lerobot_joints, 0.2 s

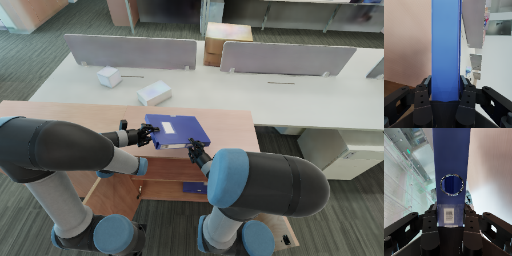R joints -186 -85 146 -58 49 -68, 435 2 955, 82 57 -4, -26 31 -91, 34. L joints -184 -74 143 -214 -136 -65, 449 180 1012, 52 -76 -40, 26 -31 92, 43. Camera -102 -4 1757, 63 0 -78, 3 -100 3
{"right_j1.pos": -185.9, "right_j2.pos": -85.0, "right_j3.pos": 146.2, "right_j4.pos": -57.9, "right_j5.pos": 49.5, "right_j6.pos": -68.1, "right_grip.pos": 40, "left_j1.pos": -183.6, "left_j2.pos": -74.3, "left_j3.pos": 143.3, "left_j4.pos": -213.5, "left_j5.pos": -136.4, "left_j6.pos": -64.9, "left_grip.pos": 51}

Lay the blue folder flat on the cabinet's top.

{"right_j1.pos": -185.9, "right_j2.pos": -85.0, "right_j3.pos": 146.2, "right_j4.pos": -57.9, "right_j5.pos": 49.5, "right_j6.pos": -68.1, "right_grip.pos": 24, "left_j1.pos": -184.3, "left_j2.pos": -74.2, "left_j3.pos": 143.2, "left_j4.pos": -213.8, "left_j5.pos": -135.3, "left_j6.pos": -65.4, "left_grip.pos": 24}
